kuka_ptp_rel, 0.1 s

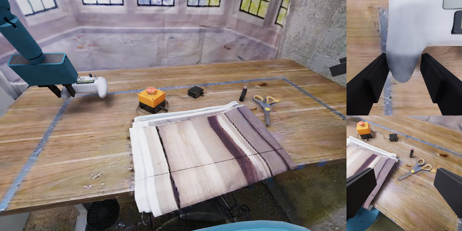R joints 103 38 87 101 -30 50 -29, 354 -473 235, 65 36 -67, 48 -88 0, 72. L joints -34 71 25 -62 68 -77 146, 632 275 77, 37 -2 -93, -7 -100 -1, 39. Torso joints 0. Base. Head -10 39. Camera 58 -10 386, 76 -14 -63, -18 -98 0

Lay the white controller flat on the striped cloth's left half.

L: PTP_REL {A1 -0.50, A2 0.30, A3 -0.02, A4 -0.20, A5 -0.43, A6 0.25, A7 -1.06}
L: GRIP(0.0)
